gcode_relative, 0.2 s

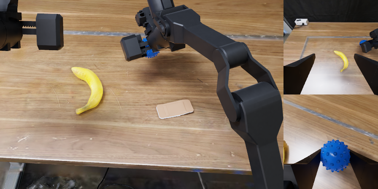R 549 6 85, 56 27 -78, 43 -90 0, 51. L 355 251 299, 78 1 -62, 1 -100 0, 86. Camera -122 1 717, 62 2 -79, 4 -100 0

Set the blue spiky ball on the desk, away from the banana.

T1 G91 G1 X17.2 Y-75.0 Z-6.9 A-0.3 B0.1 C-7.5 S46.9
